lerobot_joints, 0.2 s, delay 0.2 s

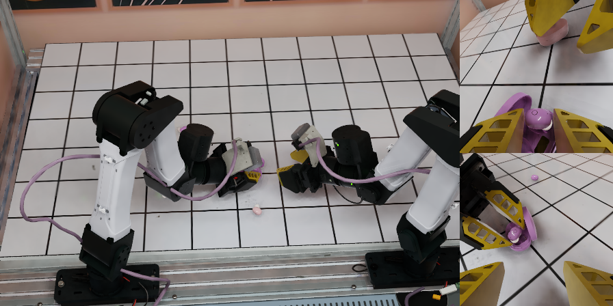R joints 37 85 9 51 -12 -6, 241 -77 71, 57 70 -42, 77 -63 0, 54. L joints -40 111 26 58 27 35, 259 -2 40, 33 -85 -40, -92 -19 -35, 21. Camera -672 116 1124, 67 -5 -74, -7 -100 0
{"right_j1.pos": 37.0, "right_j2.pos": 84.9, "right_j3.pos": 9.5, "right_j4.pos": 50.5, "right_j5.pos": -11.9, "right_j6.pos": -5.6, "right_grip.pos": 58, "left_j1.pos": -39.6, "left_j2.pos": 110.7, "left_j3.pos": 26.1, "left_j4.pos": 57.9, "left_j5.pos": 26.6, "left_j6.pos": 35.1, "left_grip.pos": 23}

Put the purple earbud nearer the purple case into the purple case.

{"right_j1.pos": 37.0, "right_j2.pos": 84.9, "right_j3.pos": 9.5, "right_j4.pos": 50.5, "right_j5.pos": -11.9, "right_j6.pos": -5.6, "right_grip.pos": 58, "left_j1.pos": -39.6, "left_j2.pos": 112.4, "left_j3.pos": 26.4, "left_j4.pos": 58.9, "left_j5.pos": 26.4, "left_j6.pos": 34.7, "left_grip.pos": 18}
